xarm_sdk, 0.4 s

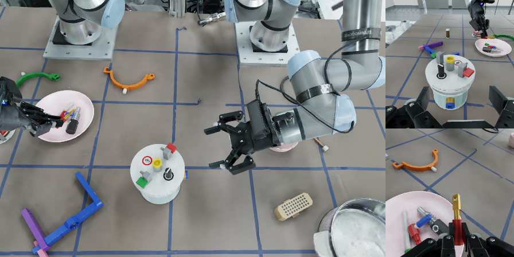R 454 -335 99, -33 64 -70, 78 60 18, 15. L 580 85 192, 9 -89 -44, -99 -10 1, 88. Camera 876 14 801, -50 5 -86, 1 100 5
right.set_servo_cartesian([453.6, -334.7, 98.6, 165.8, -44.2, 137.6])
right.set_gripper_position(144)
left.set_servo_cartesian([580.3, 84.6, 191.7, 178.6, -63.8, -82.9])
left.set_gripper_position(850)

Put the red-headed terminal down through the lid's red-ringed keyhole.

right.set_servo_cartesian([488.6, -268.9, 158.1, 137.0, -25.2, 176.1])
right.set_gripper_position(0)
